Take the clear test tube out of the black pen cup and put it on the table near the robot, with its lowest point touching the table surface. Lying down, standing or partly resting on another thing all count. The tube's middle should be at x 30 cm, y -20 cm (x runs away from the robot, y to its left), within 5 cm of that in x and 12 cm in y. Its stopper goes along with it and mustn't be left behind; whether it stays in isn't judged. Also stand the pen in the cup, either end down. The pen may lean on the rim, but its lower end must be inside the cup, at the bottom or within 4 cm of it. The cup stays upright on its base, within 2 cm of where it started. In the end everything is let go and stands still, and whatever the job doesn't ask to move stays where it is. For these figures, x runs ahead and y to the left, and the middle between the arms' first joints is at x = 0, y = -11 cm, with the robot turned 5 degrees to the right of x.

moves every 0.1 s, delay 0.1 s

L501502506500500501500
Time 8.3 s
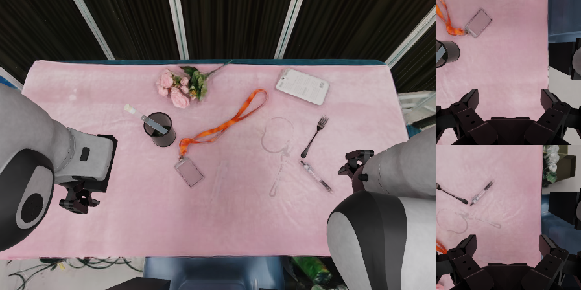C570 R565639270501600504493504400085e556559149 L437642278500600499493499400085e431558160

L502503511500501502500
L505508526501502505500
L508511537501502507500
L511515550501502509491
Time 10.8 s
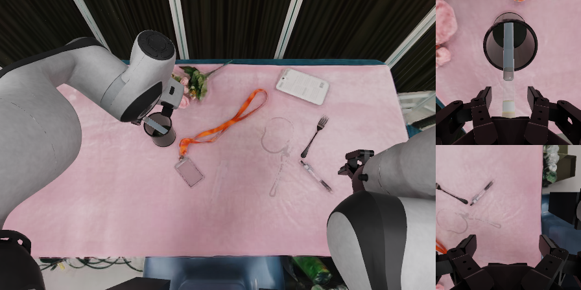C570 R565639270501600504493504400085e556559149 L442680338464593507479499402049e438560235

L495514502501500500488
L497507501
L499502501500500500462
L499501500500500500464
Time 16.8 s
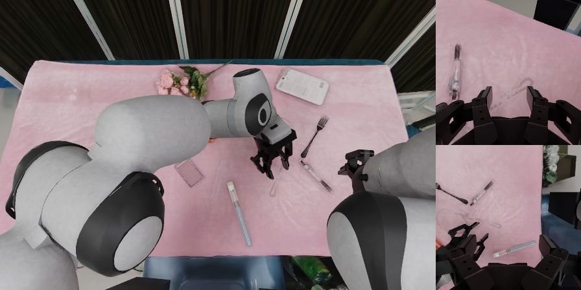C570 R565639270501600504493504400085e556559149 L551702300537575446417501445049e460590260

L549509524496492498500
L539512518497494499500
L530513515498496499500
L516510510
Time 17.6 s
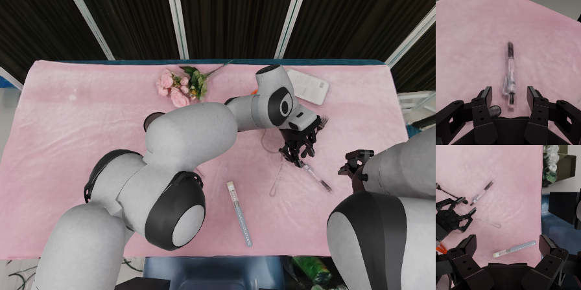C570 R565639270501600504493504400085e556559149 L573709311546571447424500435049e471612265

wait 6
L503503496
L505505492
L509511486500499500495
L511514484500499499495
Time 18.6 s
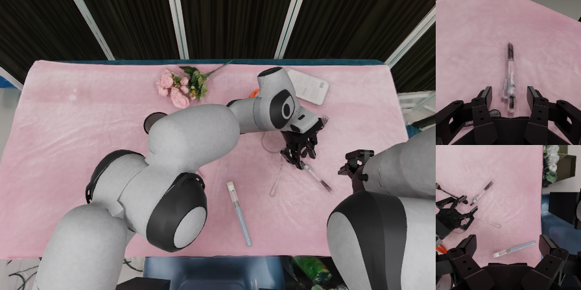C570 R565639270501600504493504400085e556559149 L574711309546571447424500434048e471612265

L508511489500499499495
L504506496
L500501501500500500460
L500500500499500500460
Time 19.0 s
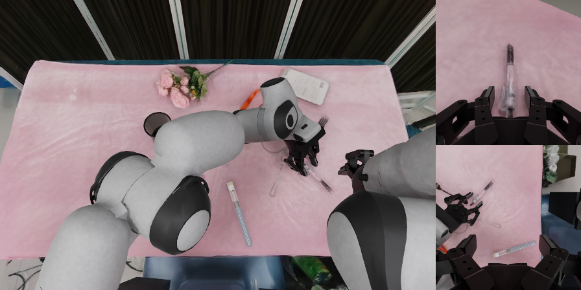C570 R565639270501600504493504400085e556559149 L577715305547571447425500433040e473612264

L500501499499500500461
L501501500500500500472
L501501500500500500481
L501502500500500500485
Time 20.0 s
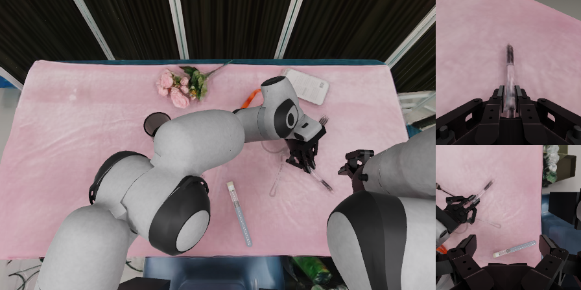C570 R565639270501600504493504400085e556559149 L577713306546572448426499433015e472609263

L473462505508497510490
L465460507509496512490
L457460509511496514490
L455460509512496515490
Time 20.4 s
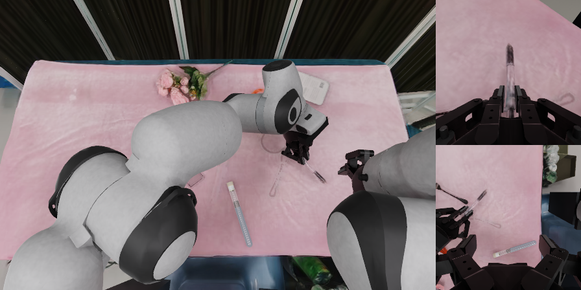C570 R565639270501600504493504400085e556559149 L565697309537584460430497429015e468591256

L453463510512496515490
L452465510511495515490
L448471511510496514490
L446475512509497512490
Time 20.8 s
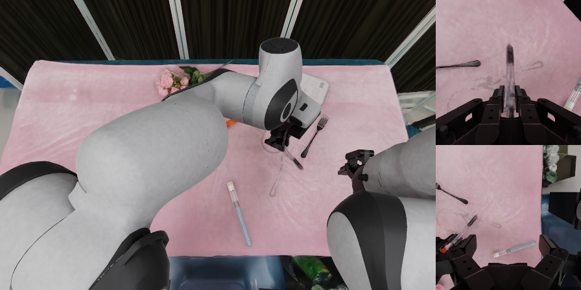C570 R565639270501600504493504400085e556559149 L545680314520595477436495424015e463573244

L443482513508497511490
L441486514508497510490
L440487514508497510490
L440486514508497509490
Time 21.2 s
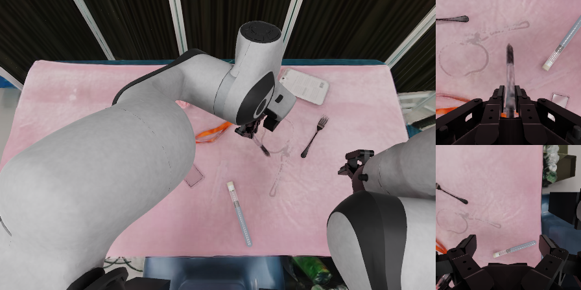C570 R565639270501600504493504400085e556559149 L521671321505599490441495420015e456564235

L440487514507498509490
L440487514507498510490
L440487514507498510490
L441486514508497510490
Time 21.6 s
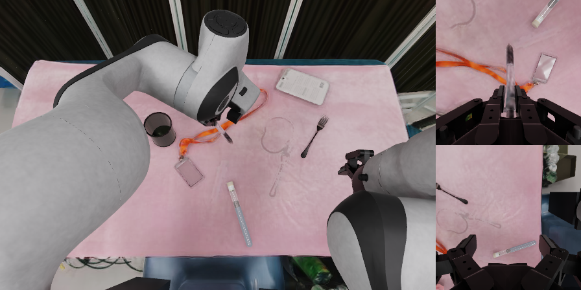C570 R565639270501600504493504400085e556559149 L495665327492600500445495417015e449559228

L442489514507497509490
L444491514507498509490
L448495514506498508490
L450497513506499507490
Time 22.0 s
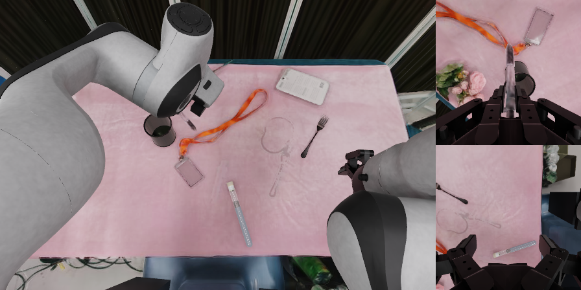C570 R565639270501600504493504400085e556559149 L471660334479597509449497414015e444556224

L454501511505499507490
L456503511505499507490
L463503510504499506490
L469502509504499504490
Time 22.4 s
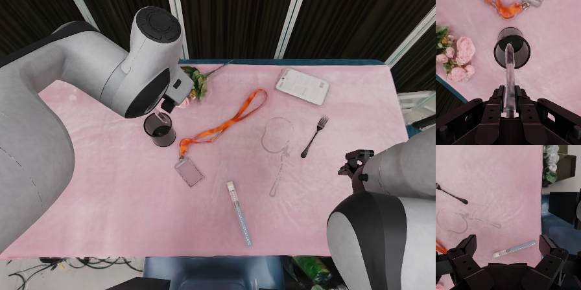C570 R565639270501600504493504400085e556559149 L451660338469594516452499413015e441555223

L480502506503499503490
L488502503
L497501501
hold
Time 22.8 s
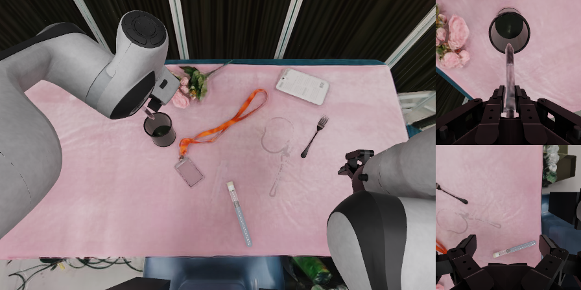C570 R565639270501600504493504400085e556559149 L443661340466592518453500412015e440555223

hold
hold
hold
L501505500
L502510499
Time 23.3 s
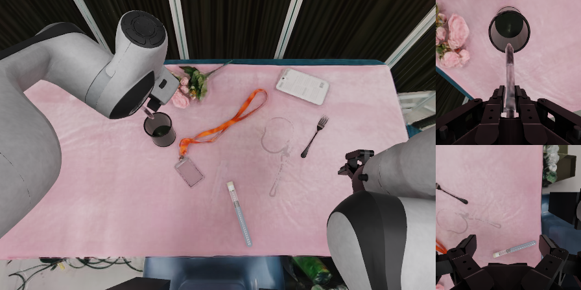C570 R565639270501600504493504400085e556559149 L443660341466592518453500412015e440555223

L504522498
L505530497
L506537497
L507537497
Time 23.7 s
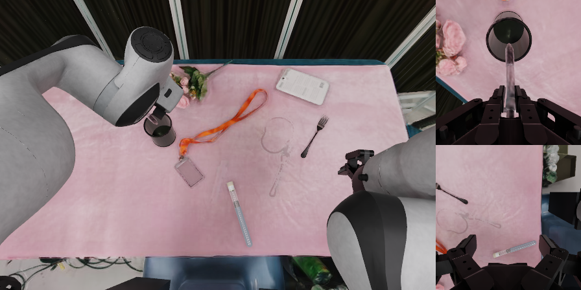C570 R565639270501600504493504400085e556559149 L445670340466592518452500412015e441557227

L507534497
L507532497
L505526498
L503521499
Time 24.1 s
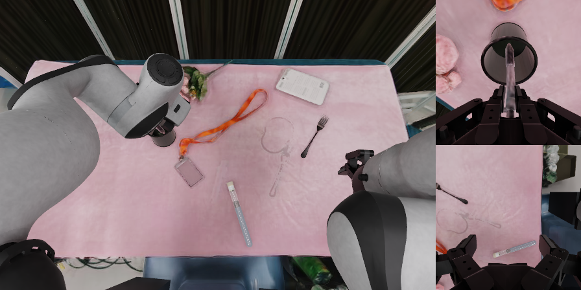C570 R565639270501600504493504400085e556559149 L447685338466592518452500412015e443560233

L501511499
L501506499
L500502500500500500531
L500501500500500501531
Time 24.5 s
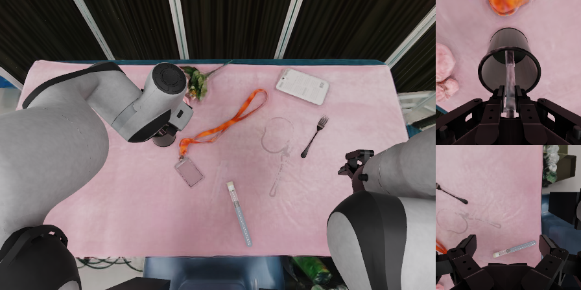C570 R565639270501600504493504400085e556559149 L448689338466592518452500412015e444561236

L500501500500500500531
L500501500500500500521
L500501500500500500512
hold
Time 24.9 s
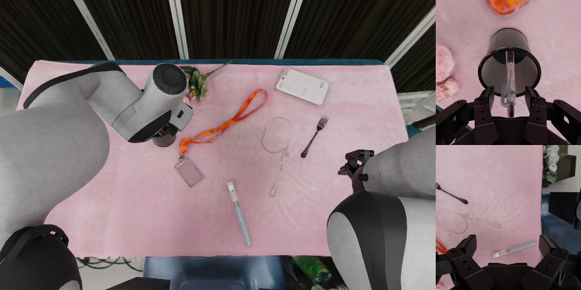C570 R565639270501600504493504400085e556559149 L448689338466592518452500412045e444561236

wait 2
L501495500
L501491499
L503478498
L505469496
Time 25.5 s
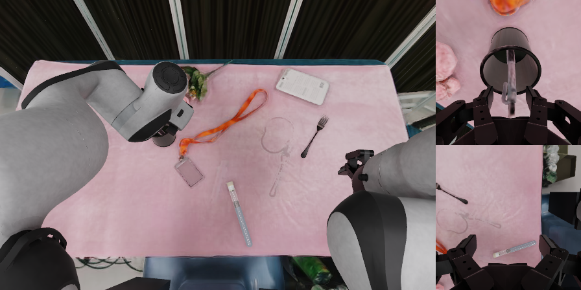C570 R565639270501600504493504400085e556559149 L449687338466592519452500412046e444561234

L507464494
L506467494
L504478496
L503487498
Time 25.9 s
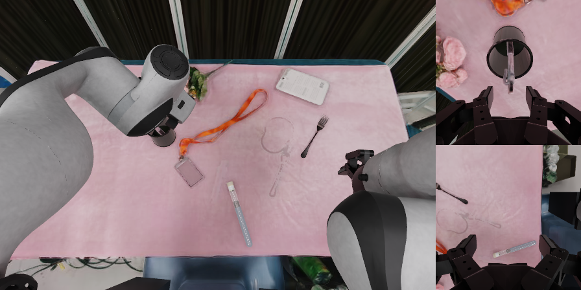C570 R565639270501600504493504400085e556559149 L451673336466592519452500412046e442557227

L501496499
L501499498
hold
hold
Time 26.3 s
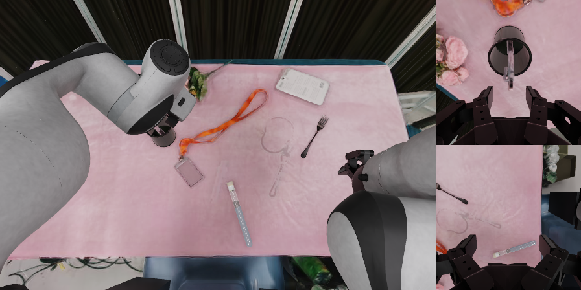C570 R565639270501600504493504400085e556559149 L451671336466592519452500412046e442556226

hold
hold
hold
hold
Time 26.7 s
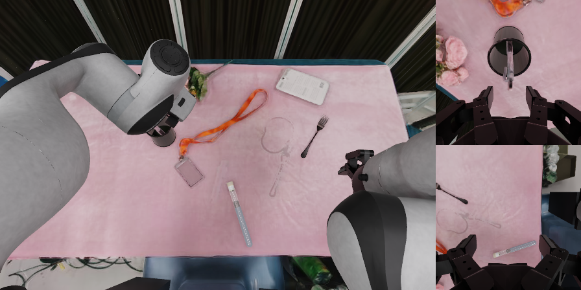C570 R565639270501600504493504400085e556559149 L451671336466592518452500412046e442556225

hold
hold
hold
hold
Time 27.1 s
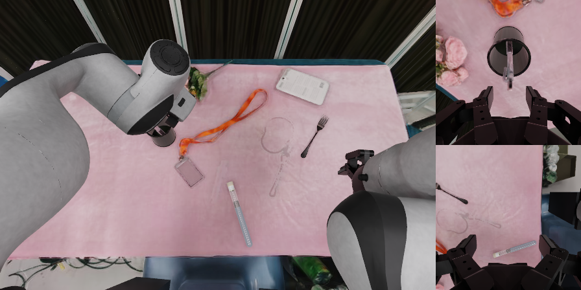C570 R565639270501600504493504400085e556559149 L451671336466592518452500412046e442556225

hold
hold
hold
hold
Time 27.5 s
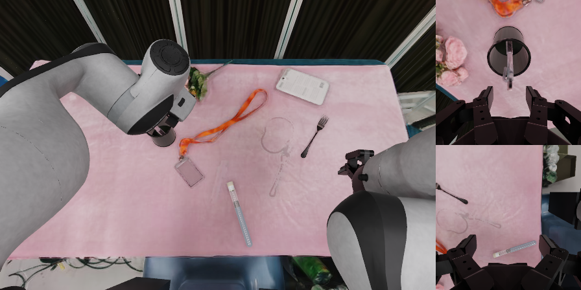C570 R565639270501600504493504400085e556559149 L451671336466592518452500412046e442556225

done
